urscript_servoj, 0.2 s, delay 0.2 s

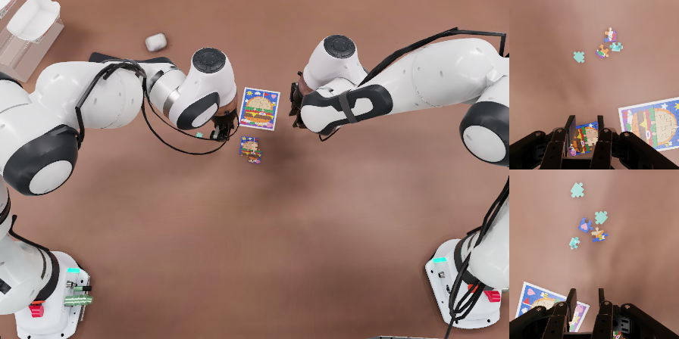R joints 29 22 12 -128 9 156 110, 416 -118 59, 0 17 -99, -97 -24 -4, 32. L joints -47 25 -5 -120 -2 148 -115, 379 70 68, 0 -5 -100, 92 -38 2, 29. Camera -187 17 1302, 34 -1 -94, -3 -100 0
servoj([0.5132, 0.3864, 0.2171, -2.2273, 0.1554, 2.7245, 1.9214]) # right
rq_move(159) # right
servoj([-0.8137, 0.4283, -0.0832, -2.1025, -0.0404, 2.5772, -2.0094]) # left
rq_move(170) # left

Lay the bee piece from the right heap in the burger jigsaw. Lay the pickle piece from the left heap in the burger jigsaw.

servoj([0.5893, 0.3659, 0.0747, -2.3229, -0.0655, 2.7423, 1.9699]) # right
rq_move(160) # right
servoj([-0.6784, 0.4456, -0.0956, -2.1018, 0.0408, 2.5452, -1.4307]) # left
rq_move(169) # left
